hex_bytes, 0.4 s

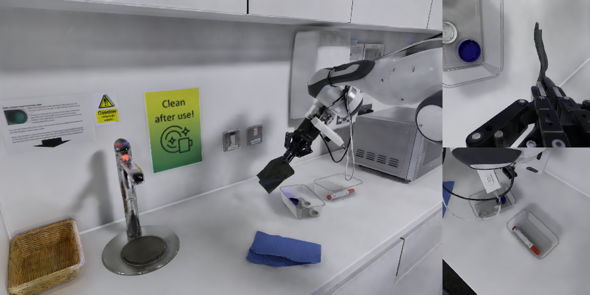R 233 361 941, -60 79 -11, -77 -61 -18, 10. Camera 533, -1 31 95, 100 2 0

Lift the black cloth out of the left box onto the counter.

6E59189B18367F680DFFF
